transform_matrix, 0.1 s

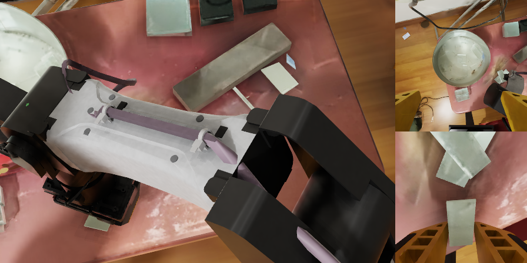R 200 111 32, -1 -4 -100, -34 -94 4, 28. L 274 271 308, 47 0 -88, 0 -100 0, 94. Camera 0 0 701, 40 -1 -91, 0 -100 1
right matrix: 0.939 -0.343 -0.009 0.200 -0.343 -0.938 -0.044 0.111 0.007 0.045 -0.999 0.032; gripper: 0.028
left matrix: 0.882 -0.004 0.470 0.274 -0.005 -1.000 -0.001 0.271 0.470 -0.001 -0.883 0.308; gripper: 0.094

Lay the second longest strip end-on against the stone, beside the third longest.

right matrix: 0.982 -0.186 0.022 0.222 -0.186 -0.982 0.034 0.097 0.015 -0.037 -0.999 0.080; gripper: 0.022
left matrix: 0.882 -0.004 0.471 0.274 -0.005 -1.000 -0.001 0.271 0.471 -0.001 -0.882 0.308
